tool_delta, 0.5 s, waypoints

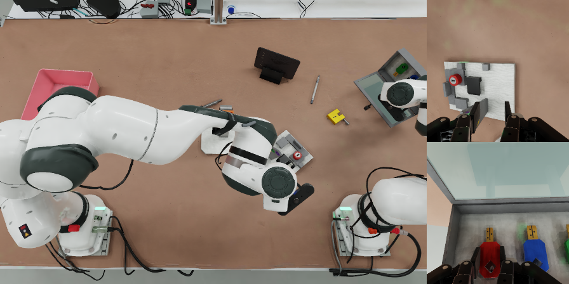R 799 847 523, 72 58 37, -45 0 89, 29. L 215 867 205, 22 94 26, -75 34 -57, 36. Camera 1036, 0 93 36, 100 0 0

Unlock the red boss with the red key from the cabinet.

R501500496501500500471 L500500500500500500499
